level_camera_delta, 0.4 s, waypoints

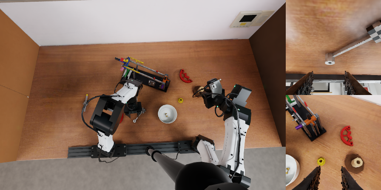R 317 729 257, -35 67 65, 88 0 47, 25. L -51 901 159, 6 87 -49, 99 1 12, 39. Camera 949, 0 95 31, 100 0 0

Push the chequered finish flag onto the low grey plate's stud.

R500500500500500500501 L500530482500500500501
